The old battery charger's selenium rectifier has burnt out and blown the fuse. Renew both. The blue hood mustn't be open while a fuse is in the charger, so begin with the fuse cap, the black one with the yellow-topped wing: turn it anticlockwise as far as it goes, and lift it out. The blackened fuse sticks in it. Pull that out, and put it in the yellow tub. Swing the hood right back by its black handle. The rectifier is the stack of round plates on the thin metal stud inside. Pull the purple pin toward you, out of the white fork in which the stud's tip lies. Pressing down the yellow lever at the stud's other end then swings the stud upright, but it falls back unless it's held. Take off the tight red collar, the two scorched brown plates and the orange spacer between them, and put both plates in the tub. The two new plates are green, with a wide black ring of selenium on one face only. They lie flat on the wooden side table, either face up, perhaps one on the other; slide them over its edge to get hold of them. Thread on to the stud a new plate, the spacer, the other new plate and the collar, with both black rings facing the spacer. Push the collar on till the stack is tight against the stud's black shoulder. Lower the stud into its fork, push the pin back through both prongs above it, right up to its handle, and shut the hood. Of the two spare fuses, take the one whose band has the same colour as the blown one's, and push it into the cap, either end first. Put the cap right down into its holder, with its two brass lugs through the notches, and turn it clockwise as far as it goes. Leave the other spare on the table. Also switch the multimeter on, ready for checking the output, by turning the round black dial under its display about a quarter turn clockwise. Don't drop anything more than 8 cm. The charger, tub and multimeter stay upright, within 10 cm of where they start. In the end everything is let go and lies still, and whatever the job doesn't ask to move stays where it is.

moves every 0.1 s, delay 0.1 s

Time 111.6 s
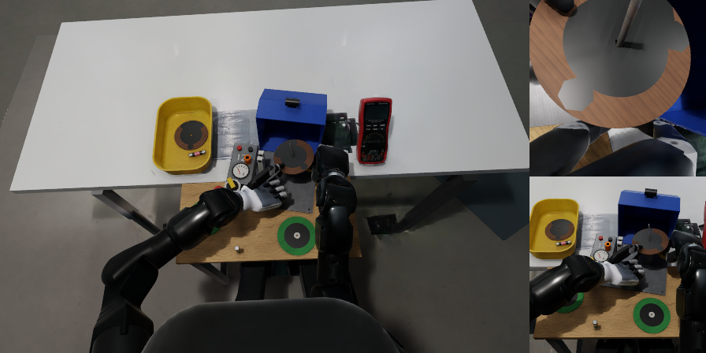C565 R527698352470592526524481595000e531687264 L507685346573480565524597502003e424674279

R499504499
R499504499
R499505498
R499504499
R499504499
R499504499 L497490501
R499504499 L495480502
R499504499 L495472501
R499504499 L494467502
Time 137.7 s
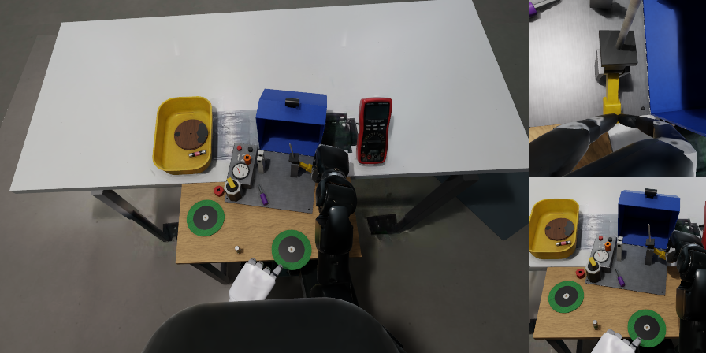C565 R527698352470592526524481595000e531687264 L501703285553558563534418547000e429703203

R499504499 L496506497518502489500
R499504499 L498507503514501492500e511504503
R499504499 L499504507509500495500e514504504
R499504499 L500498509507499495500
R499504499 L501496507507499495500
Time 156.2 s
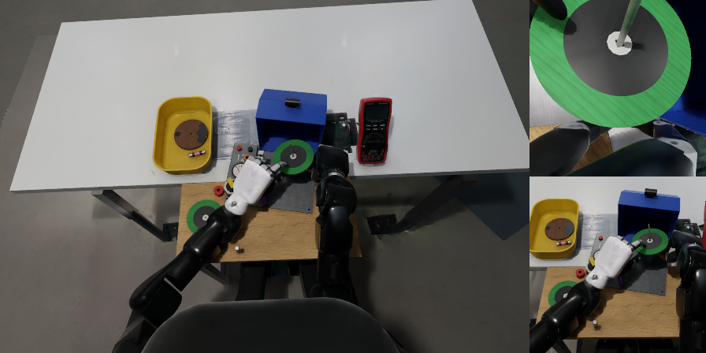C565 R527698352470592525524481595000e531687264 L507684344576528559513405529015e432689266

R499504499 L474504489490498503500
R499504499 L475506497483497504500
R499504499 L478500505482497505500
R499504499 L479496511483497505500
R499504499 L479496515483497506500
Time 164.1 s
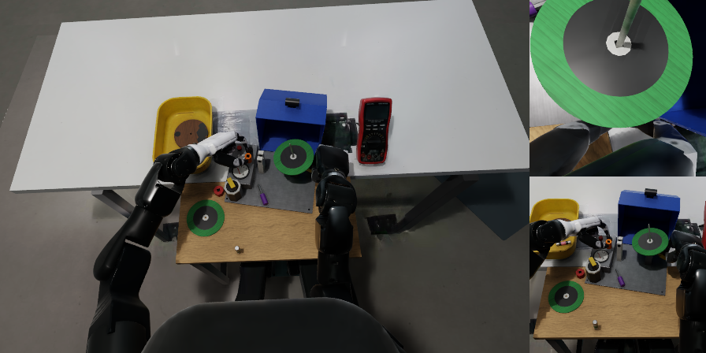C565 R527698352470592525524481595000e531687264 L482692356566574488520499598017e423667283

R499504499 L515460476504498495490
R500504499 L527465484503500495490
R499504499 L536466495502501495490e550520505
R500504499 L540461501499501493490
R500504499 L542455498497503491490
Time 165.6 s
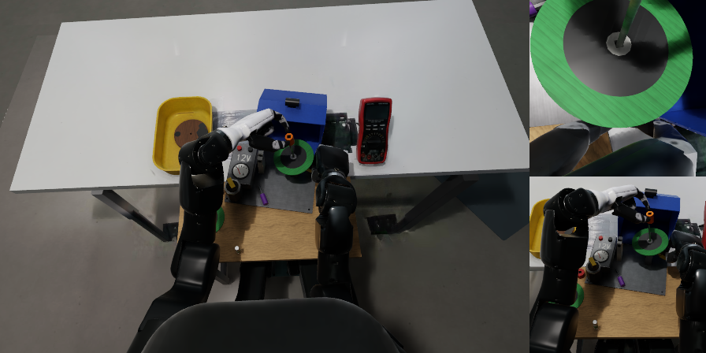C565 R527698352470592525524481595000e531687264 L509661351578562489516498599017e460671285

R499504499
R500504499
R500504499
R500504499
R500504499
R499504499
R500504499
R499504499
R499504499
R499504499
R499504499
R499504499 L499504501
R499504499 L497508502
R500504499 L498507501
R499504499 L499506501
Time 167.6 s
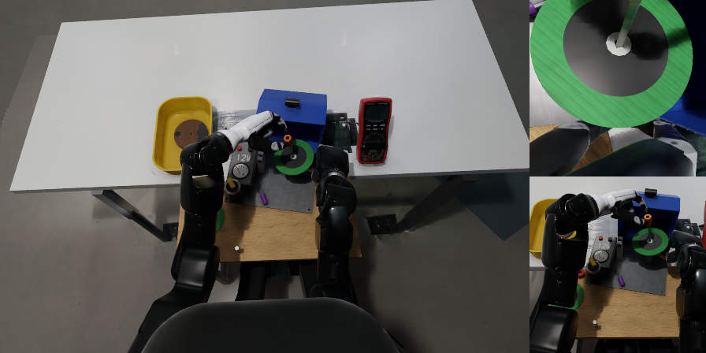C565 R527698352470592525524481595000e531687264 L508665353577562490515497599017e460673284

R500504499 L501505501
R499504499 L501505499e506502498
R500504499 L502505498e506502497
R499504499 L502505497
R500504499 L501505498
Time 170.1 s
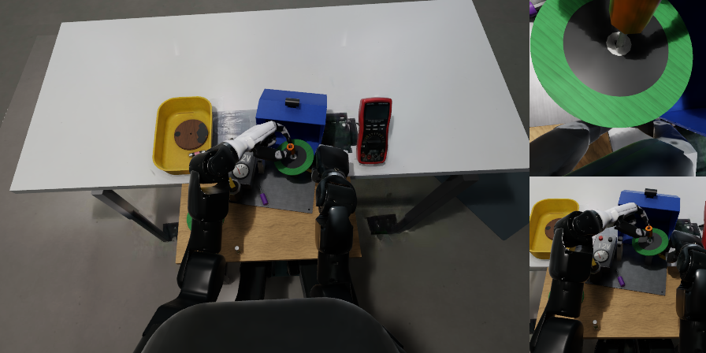C565 R527698352470592525524481595000e531687264 L510676352578562490515497599017e462677280

R500504499 L501509500
R499504499 L501510499
R499504499 L501509499
R500504499 L501509499
R500504499 L501510499
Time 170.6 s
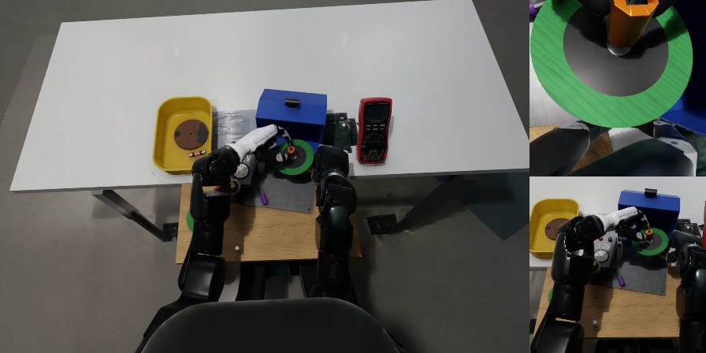C565 R527698352470592525524481595000e531687264 L510679352578562490515497599017e462679279

R500504499 L500507499
R499504499 L500504500
R500504499 L500502500
R499504499 L500502499
R500504499
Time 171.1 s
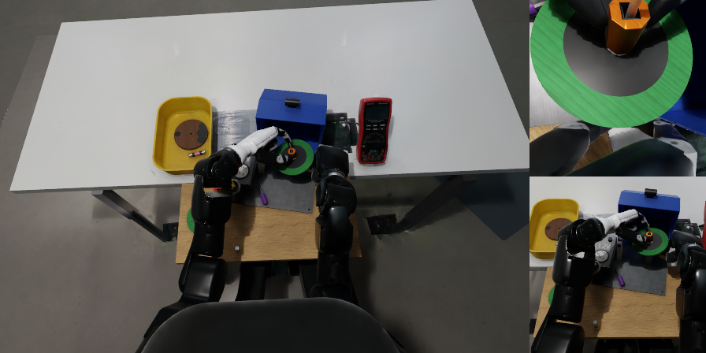C565 R527698352470592525524481595000e531687264 L511681352578562490515497599017e462679278

R500504499
R499504499
R499504499
R499504499
R499504499
R499504499
R499504499
R499504499
R499504499 L500501500500500500522
R499504499 L500501500500500500522
R499504499 L500501500499500500513
R499504499 L500497501501500500505
R499504499 L501496502
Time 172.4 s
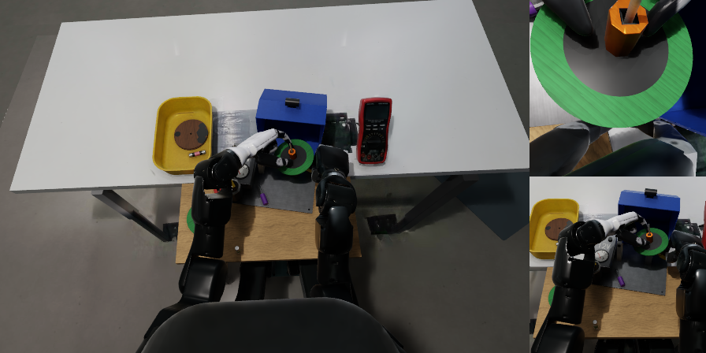C565 R527698352470592525524481595000e531687264 L510682352578562489515498599027e462680278

R499504499 L501497502
R499504499 L500497501
R499504499 L500497501
R499504499 L500498501
R499504499 L487487502
R499504499 L473475503501500501500
R499504499 L467481492508502506500
R499504499 L469493481514504510500
R499504499 L480507467514506511500
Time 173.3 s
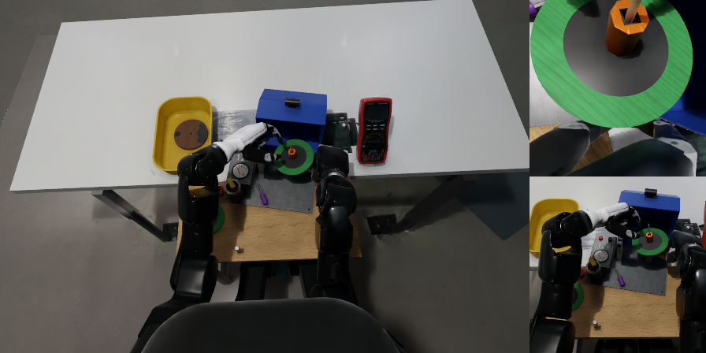C565 R527698352470592525524481595000e531687264 L502674350575566493518490598027e456680279

R499504499 L486514462513506511500
R499504499 L491512472509504507500e478519480
R499504499 L484512477509502508500e470516482
R499504499 L473512478512500511500
R499504499 L477510483509500509500
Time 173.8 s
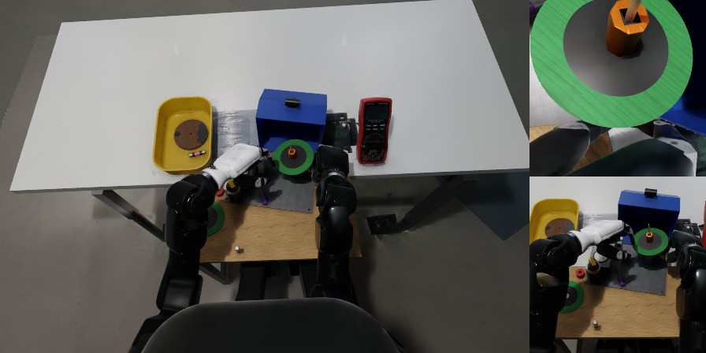C565 R527698352470592525524481595000e531687264 L496677337563578503529474592028e446688270

R499504499 L474510489506497509500
R499504499 L467508493506495511500e466503489
R499504499 L465508493506495511500e463501488
R500504499 L462509493505491512500
R499504499 L462508492504487513500
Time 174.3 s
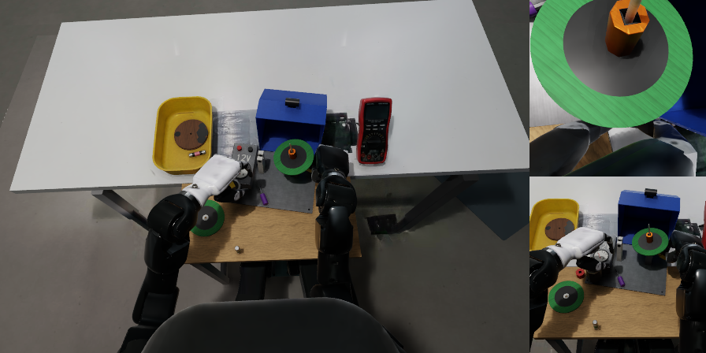C565 R527698352470592525524481595000e531687264 L482680332548586517528467590028e433691264

R500504499 L476506491501492509500
R499504499 L476509492500492508500
R500504499 L470513493501489510500
R500504499 L471514493501490508500
R500504499 L473518493500492507500
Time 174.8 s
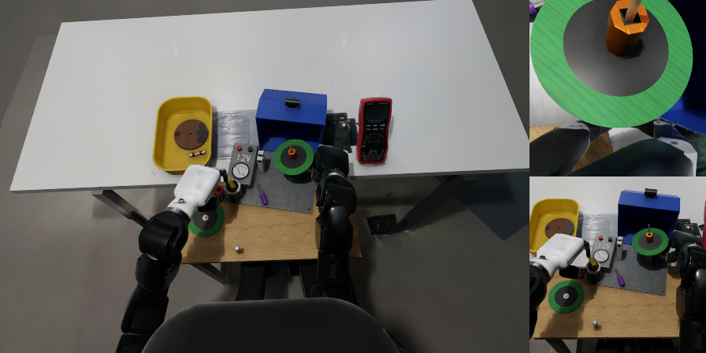C565 R527698352470592525524481595000e531687264 L468682330528592528518466592028e427693259

R500504499 L469521495501490508500
R500504499 L465523496501490508500
R500504499 L478516496500494505500e502510482
R500504499 L486520497500495505500e510512482
R500504499 L492524498501495504500
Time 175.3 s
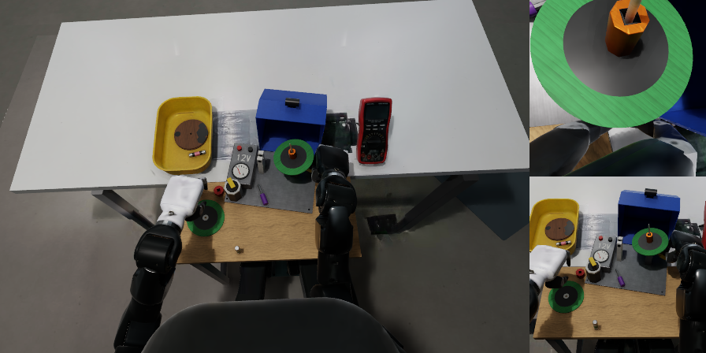C565 R527698352470592525524481595000e531687264 L455690328512593534510465593028e424696250

R499504499 L494528496499495503500
R500504499 L495524496499496503500
R499504499 L496519497499497502500
R499504499 L498514497e511507489
R500504499 L498511498499499501500e512506490
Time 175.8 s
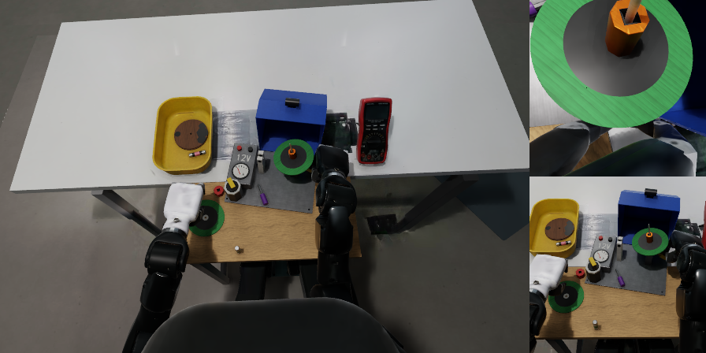C565 R527698352470592525524481595000e531687264 L452698328504593536506464593028e428700244

R499504499 L500510498
R500504499 L499511498500498501500
R499504499 L498512498
R500504499 L500512498
R500504499 L499511498
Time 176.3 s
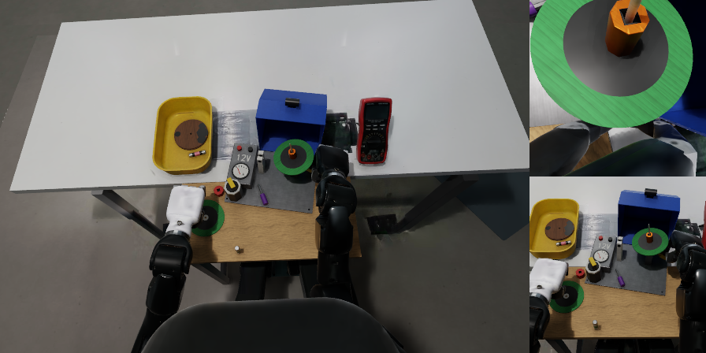C565 R527698352470592525524481595000e531687264 L452702328503593537506463593028e431702241

R500504499 L499507498
R500504499 L499504498
R500504499 L500503499
R500504499 L500503499
R500504499 L500503499
R500504499 L499502499
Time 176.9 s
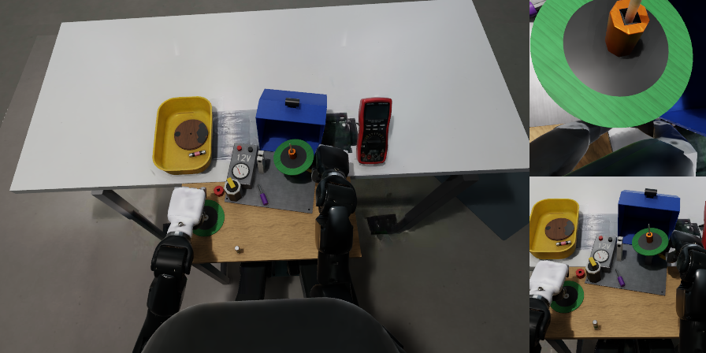C565 R527698352470592525524481595000e531687264 L452704328502593536505464593028e431702240

R500504499
R500504499
R500504499
R500504499
R500504499
R500504499
R500504499
R499504499 L501510500500499501469
R499504499 L503521501501499501469
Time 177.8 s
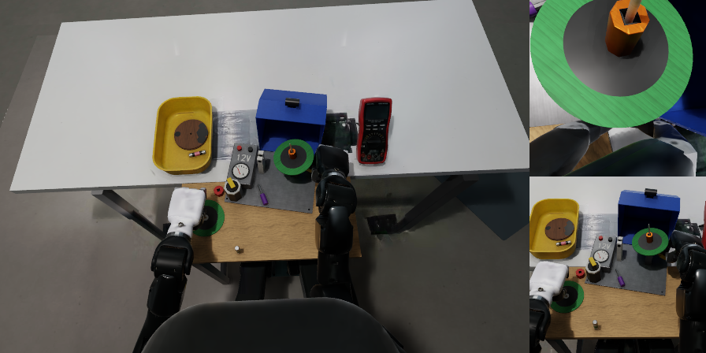C565 R527698352470592525524481595000e531687264 L451704328502593537505463593020e432702239

R500504499 L504525499499500500491
R499504499 L502523497
R500504499 L500511499
R499504499 L500508498
R500504499 L500507497
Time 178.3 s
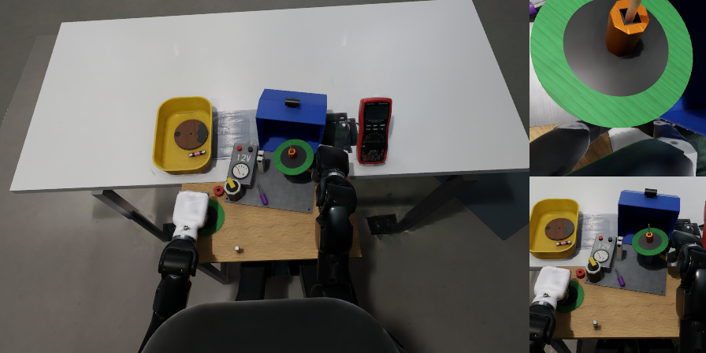C565 R527698352470592525524481595000e531687264 L452711328502592539505461592000e433704235

R500504499 L500507497
R499504499 L500507497
R500504499 L500506497
R500504499 L499506487
R499504499 L498505476
R500504499 L498505468
R500504499 L498505467e503505469
R500504499 L498505468e504504469
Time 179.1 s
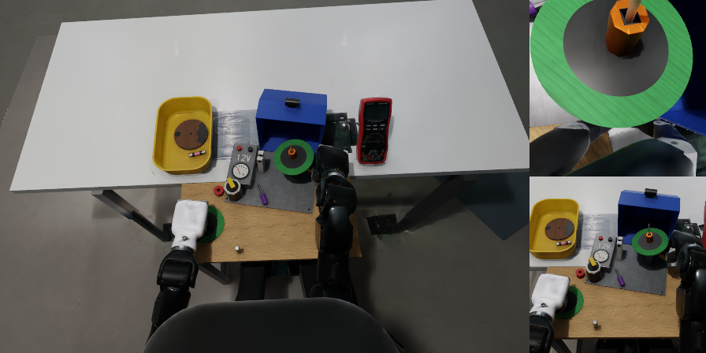C565 R527698352470592525524481595000e531687264 L452710321502592539505461592000e433705229

R500504499 L498505468
R500504499 L499505478
R500504499 L499505480
R500504499 L500505480
R500504499 L500505479
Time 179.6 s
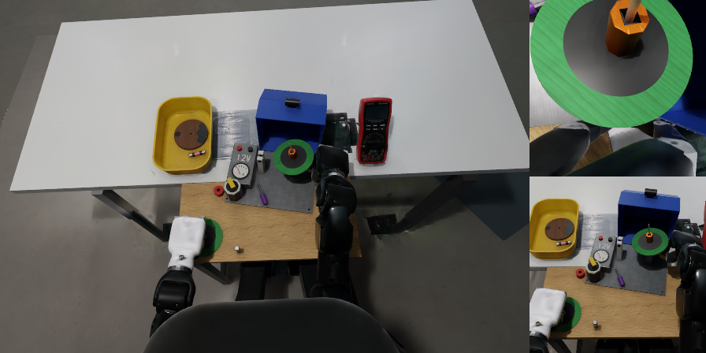C565 R527698352470592525524481595000e531687264 L451710311502592539504461592000e434706219

R500504499 L500505485
R500504499 L499505487
R500504499 L499504488
R500504499 L500504487
R500504499 L500504488
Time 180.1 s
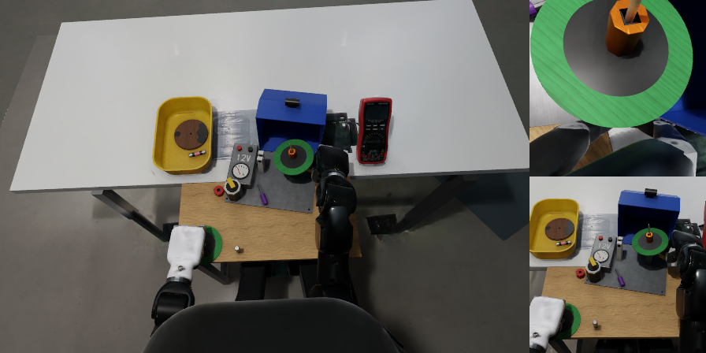C565 R527698352470592525524481595000e531687264 L451711305502592539504461592000e434706213

R500504499 L500504488
R500504499 L500504488
R500504499 L500504490
R500504499 L500504493
R499504499 L500504496
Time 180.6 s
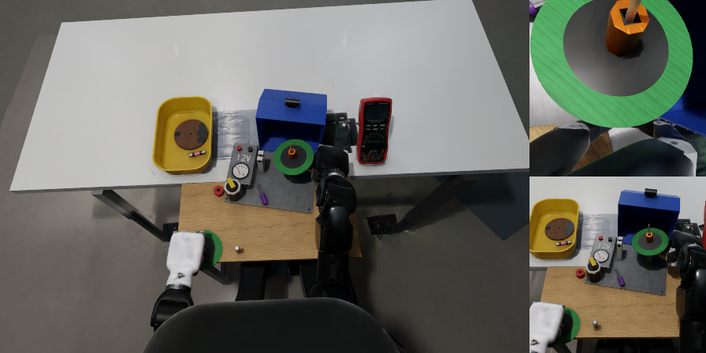C565 R527698352470592525524481595000e531687264 L452711302502592538504462592000e434706210

R500504499 L500504496
R499504499 L500504497
R499504499 L500504497
R500504499 L500504497
R499504499 L500504497
R499504499 L500503497
R499504499 L499503497
R500504499 L499504497
R499504499 L499504498
R500504499 L500503498
R499504499 L499503498
R500504499 L500496500
R500504499 L501489502
R500504499 L500483503
R500504499 L500476505
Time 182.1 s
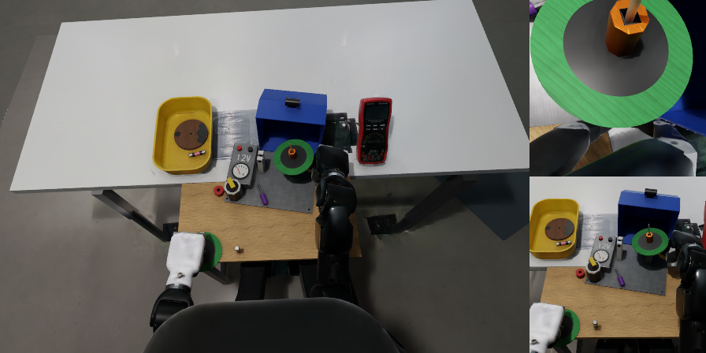C565 R527698352470592525524481595000e531687264 L452711301501594534504466594000e434706211

R500504499 L500474505508502493500
R500504499 L499473505513503487500
R500504499 L493483500511499484500
R500504499 L492491497507495482500
R500504499 L493494496505493481500e512499477
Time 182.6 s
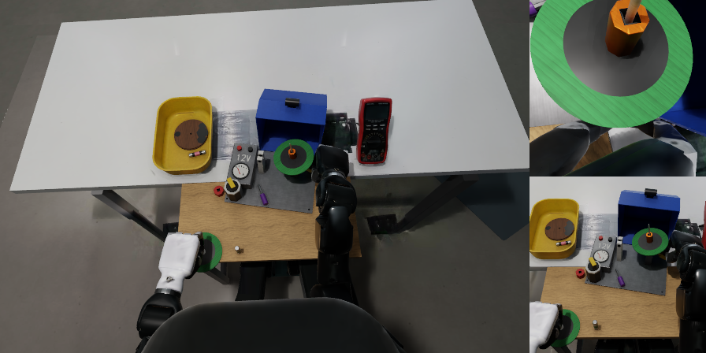C565 R527698352470592525524481595000e531687264 L453705300519589541500459591000e431705208

R500504499 L492495495504493480500e516500478
R500504499 L492493495504493479500
R500504499 L491492494504493480500
R500504499 L491491494504494481500
R499504499 L491491493503495480500
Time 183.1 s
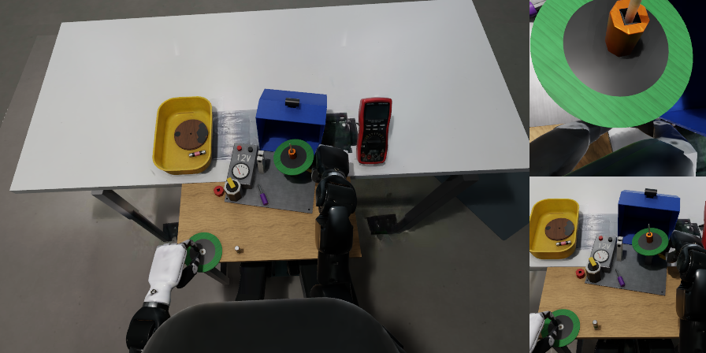C565 R527698352470592525524481595000e531687264 L451705295545577545478461589000e435703197

R500504499 L489490493502495480500
R500504499 L488490493502496481500e506497489
R499504499 L488489493502496481500e506498490
R500504499 L489489493501496481500
R499504499 L489489493500497481500
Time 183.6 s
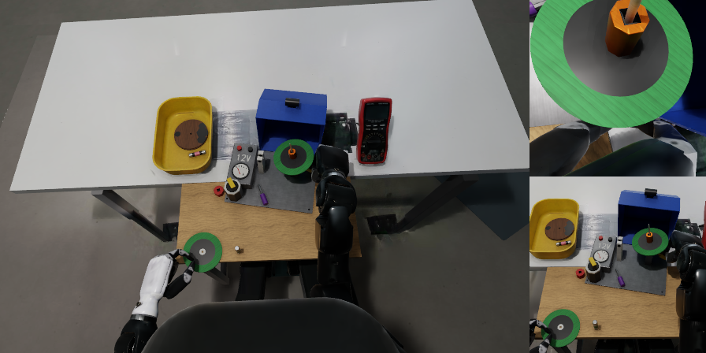C565 R527698352470592525524481595000e531687264 L448704290568557546462474589000e437701190

R499504499 L489489493499497481500
R499504499 L489490492498496481500
R499504499 L491491492497496481500
R499504499 L491491492497496482500
R499504499 L492491493496496482500
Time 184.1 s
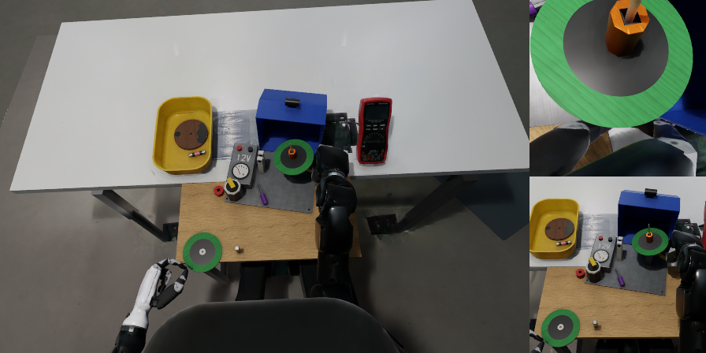C565 R527698352470592525524481595000e531687264 L446701285583532546453494588000e437700185

R499504499 L493491493495496481500
R499504499 L494491493495496482500
R499504499 L494491494494495482500
R499504499 L493492494493495482500
R499504499 L495492495493495483500
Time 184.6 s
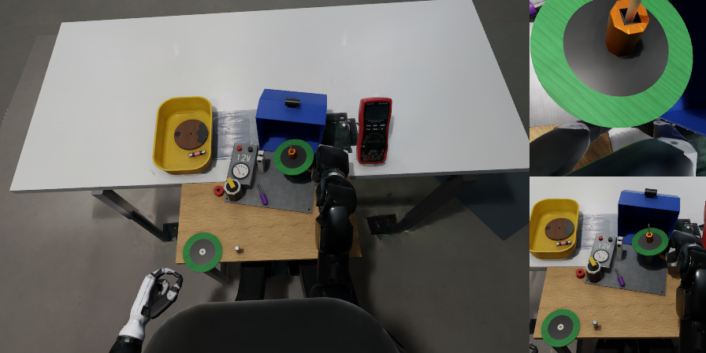C565 R527698352470592525524481595000e531687264 L444700280587509548451522585000e438698180

R499504499 L496493495493495484500
R499504499 L498493496492495484500
R499504499 L497499494489496486500e436468476
R499504499 L500503492488498487500
R500504499 L502501495490496486500
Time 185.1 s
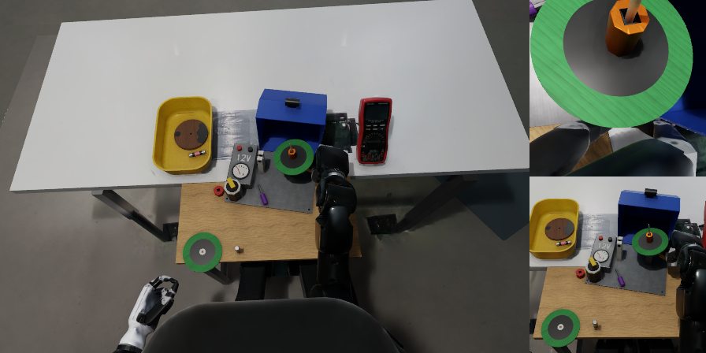C565 R527698352470592525524481595000e531687264 L443698276582489556456550574000e425690173

R499504499 L502501498490495486500
R499504499 L502501499490494486500e479488498
R500504499 L502501500490494486500e482491501
R499504499 L503501501490494486500
R499504499 L503501504490493487500
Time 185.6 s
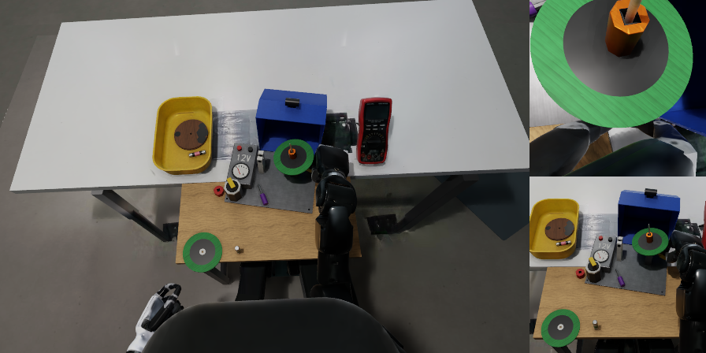C565 R527698352470592525524481595000e531687264 L444701274570479568468577556000e416684170

R499504499 L504501505490493486500e496502505
R499504499 L506502506491493486500e496503507
R500504499 L506503507491492486500
R499504499 L506503508491492486500
R499504499 L506503509492492486500e499507510
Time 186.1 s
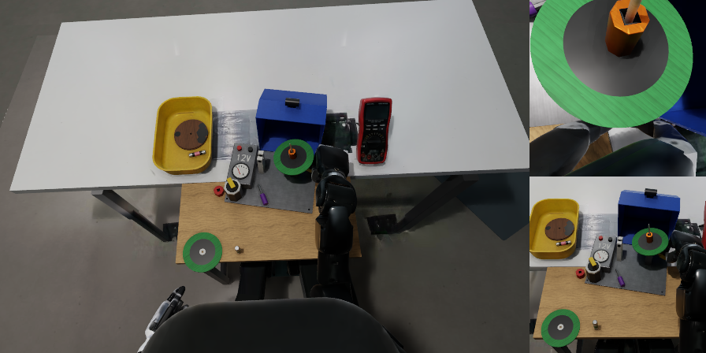C565 R527698352470592525524481595000e531687264 L445705275555478581483591537000e416684171

R499504499 L507503510492492486500e493506513
R499504499 L507504509491493488500
R499504499 L505500508495496493500
R499504499 L503498508498498495500e488501512
R499504499 L503499507499499496500e482499513
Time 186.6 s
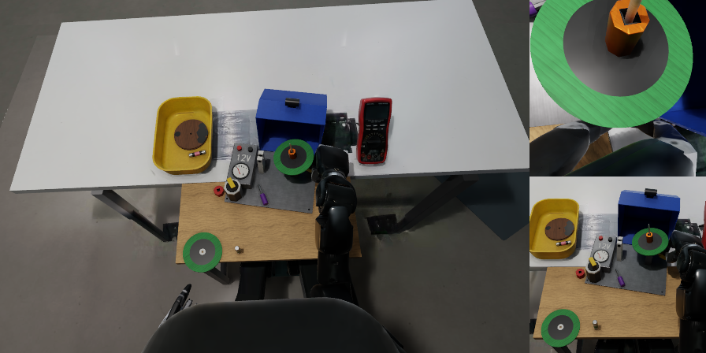C565 R527698352470592525524481595000e531687264 L447709277539481590499598521000e417687174

R499504499 L503502506498500497500
R500504499 L502503506497499497500
R499504499 L502502507498499497500
R500504499 L501501507499499497500e491502511
R499504499 L501498506e490500510
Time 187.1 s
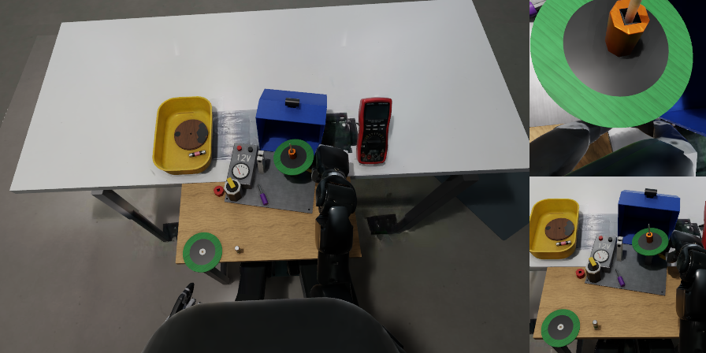C565 R527698352470592525524481595000e531687264 L448712278535483592505599516000e413687177

R499504499 L502495505
R500504499 L501494505
R499504499 L501494505
R500504499 L501493505
R500504499 L501493505
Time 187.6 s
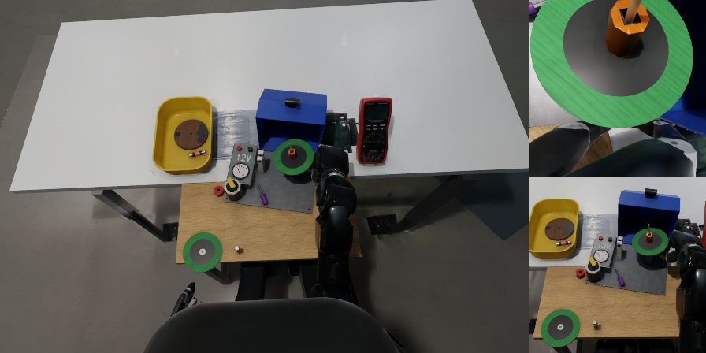C565 R527698352470592525524481595000e531687264 L448712278535483592507599515000e412687178

R500504499 L501495503
R499504499 L500498502
R500504499
R499504499
R500504499
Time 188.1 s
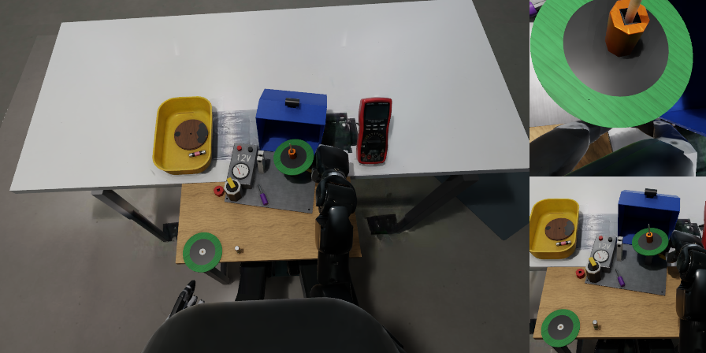C565 R527698352470592525524481595000e531687264 L449711279535482592507598516000e411687179

R500504499
R499504499
R500504499 L500500500499500500523
R500504499 L500500500500500500523
R500504499 L500499500500500500516
R500504499 L500500500500500500505
R500504499
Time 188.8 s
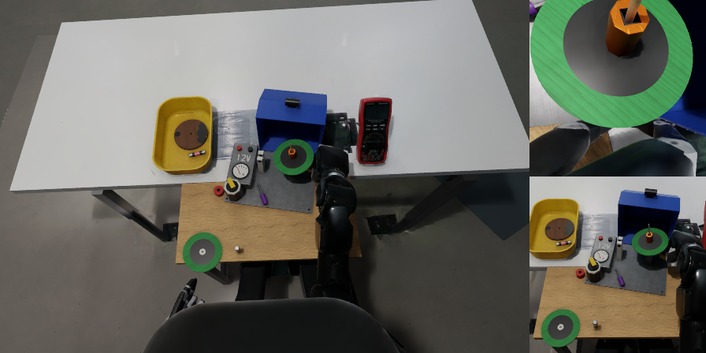C565 R527698352470592525524481595000e531687264 L449711279535483592507599516016e411688179

R499504499
R499504499
R499504499 L502500506
R500504499 L504500511
R499504499 L505499513
R500504499 L504500509
R499504499 L503501507
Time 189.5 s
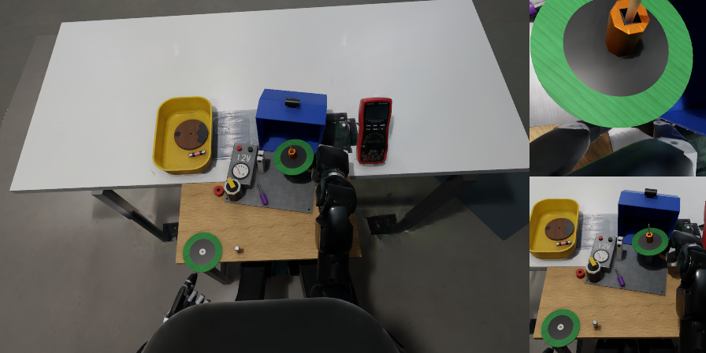C565 R527698352470592525524481595000e531687264 L449710283536483592506598517016e411689183

R500504499 L503501507
R499504499 L504501507
R500504499 L504501507
R499504499 L503501508e498504510
R500504499 L503501507e498503509
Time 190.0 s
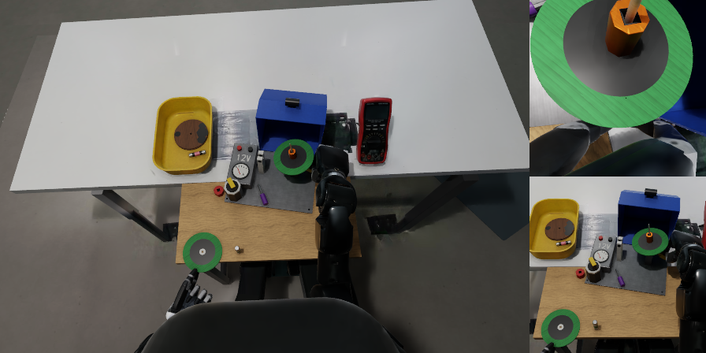C565 R527698352470592525524481595000e531687264 L450710286535482592506598516016e412691186

R499504499 L503501504
R499504499 L501502501
R499504499
R499504499
R499504499
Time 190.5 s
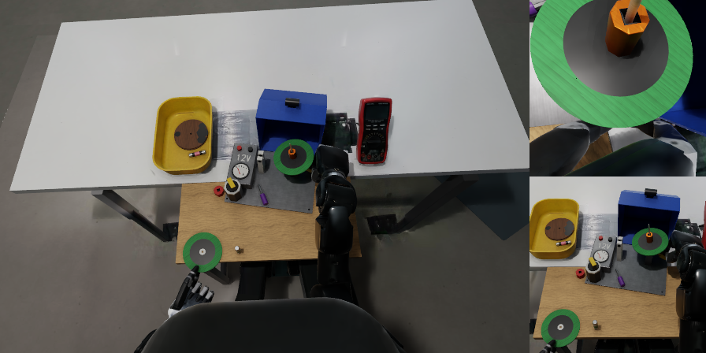C565 R527698352470592525524481595000e531687264 L451710288535482592507598517016e412692188

R499504499
R499504499
R499504499
R499504499
R499504499
R500504499
R499504499
R499504499
R500504499 L500500500500499500481
R499504499 L500500500500499500481
R500504499 L500499499500500500495
R500504499
